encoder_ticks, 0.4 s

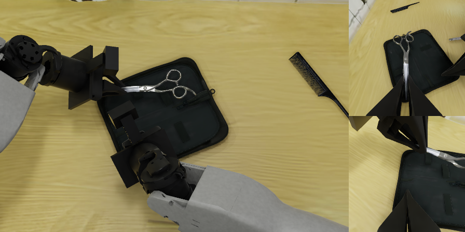R joints -23 -26 69 105 -65 -38 -47, 448 105 41, 54 35 -76, 53 -85 -1, 0. L joints 15 33 -26 -87 -4 14 71, 546 132 61, 4 -73 -68, -100 -6 1, 10. Camera 161 18 1003, 33 1 -94, 3 -100 0
1788,1751,2828,3248,1311,1614,1513,0,2213,2426,1756,1056,1999,2205,2855,10

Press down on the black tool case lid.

1790,1748,2846,3215,1334,1644,1542,0,2202,2424,1761,1046,2000,2212,2845,0
